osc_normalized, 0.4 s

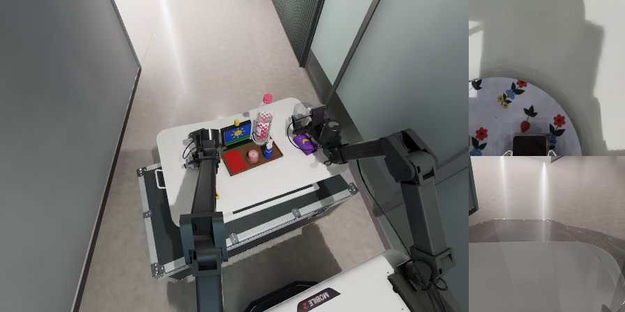R 644 -302 63, 100 0 -10, 0 -100 0, 75. L 626 156 19, 63 8 -77, 12 -99 0, 17. Camera 142 209 709, 52 -20 -83, -37 -93 0

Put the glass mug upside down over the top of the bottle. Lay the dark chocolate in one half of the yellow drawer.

[-0.010, 0.058, 0.230, -0.197, -0.103, 0.001, 0.21, -0.291, 0.080, 0.090, -0.011, 0.052, -0.002, 1.00]
